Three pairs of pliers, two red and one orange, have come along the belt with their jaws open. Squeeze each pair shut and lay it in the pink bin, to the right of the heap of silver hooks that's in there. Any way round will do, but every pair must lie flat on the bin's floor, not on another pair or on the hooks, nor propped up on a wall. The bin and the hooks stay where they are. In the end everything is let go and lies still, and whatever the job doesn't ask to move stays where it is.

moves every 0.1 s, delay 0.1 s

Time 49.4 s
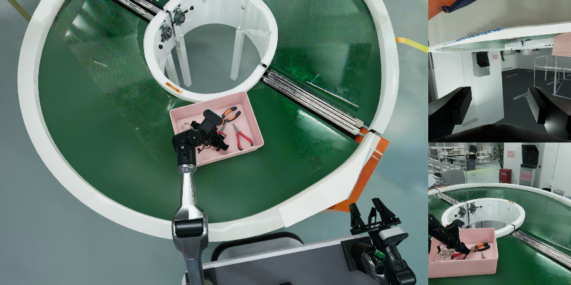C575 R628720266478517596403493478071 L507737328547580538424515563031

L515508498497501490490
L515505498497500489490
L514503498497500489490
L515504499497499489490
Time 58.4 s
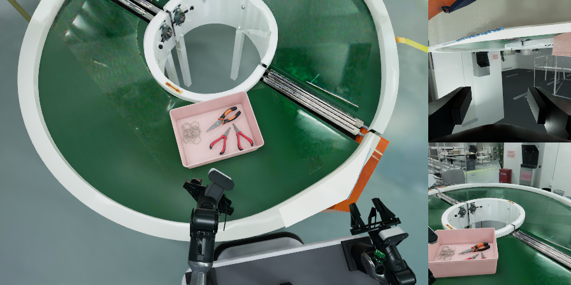C575 R628720266478517596403493478071 L498711273504590543415481548070

done
